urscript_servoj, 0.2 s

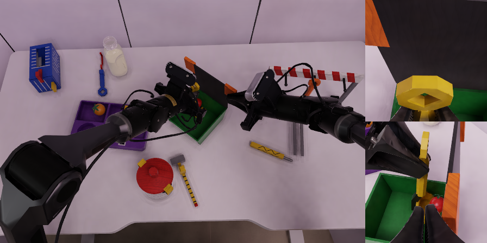R joints 7 102 -51 -85 -43 49, 386 -100 171, 45 76 -47, 86 -51 -1, 0. L joints -35 114 -71 -12 -1 12, 433 -4 123, 62 -47 -63, -60 -80 1, 14. Camera -6 7 850, 44 2 -90, -1 -100 -3
servoj([0.1167, 1.7875, -0.8974, -1.4773, -0.7500, 0.8598]) # right
rq_move(255) # right
servoj([-0.6122, 1.9929, -1.2344, -0.2161, -0.0107, 0.2157]) # left
rq_move(220) # left

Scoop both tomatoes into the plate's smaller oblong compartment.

servoj([-0.6062, 2.0101, -1.2606, -0.2005, 0.0159, 0.1967]) # left
rq_move(255) # left
